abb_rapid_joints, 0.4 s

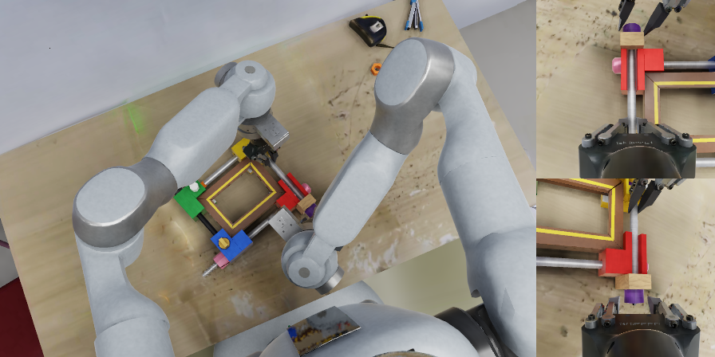R joints 8 78 -109 114 133 16 79, 274 -127 48, 34 -28 -90, 24 -90 37, 42. L joints -1 -89 78 -53 0 -19 68, 418 -91 45, -25 -7 -97, -27 96 0, 13. Camera 145 41 1239, 20 -9 -98, -42 -91 0
T_ROB_R: MoveAbsJ [8.0,78.4,-108.7,113.6,133.2,15.7,78.5], vmax, fine, tool0;
T_ROB_R: g_MoveTo 42.1;
T_ROB_L: MoveAbsJ [-1.2,-89.5,77.7,-52.5,-0.3,-18.9,67.6], vmax, fine, tool0;
T_ROB_L: g_MoveTo 12.7;

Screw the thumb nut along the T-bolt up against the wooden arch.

T_ROB_R: MoveAbsJ [8.0,79.7,-108.9,112.9,133.7,16.2,79.4], vmax, fine, tool0;
T_ROB_R: g_MoveTo 43.3;
T_ROB_L: g_MoveTo 0.0;
